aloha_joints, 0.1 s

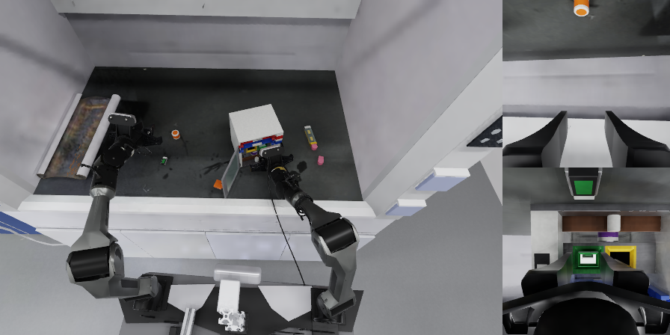R joints 28 111 -67 20 -17 -16, 500 -67 67, 87 32 -37, -35 94 0, 33. L joints 14 88 -76 -44 25 49, 469 337 225, 91 -10 -41, 10 99 0, 37. Camera -86 -37 940, 51 2 -86, 6 -100 1
[0.239, 1.530, -1.320, -0.764, 0.445, 0.848, 0.44, 0.490, 1.938, -1.172, 0.347, -0.300, -0.273, 0.38]

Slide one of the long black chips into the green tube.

[0.239, 1.530, -1.320, -0.764, 0.445, 0.848, 0.44, 0.511, 1.833, -0.997, 0.337, -0.367, -0.244, 0.38]
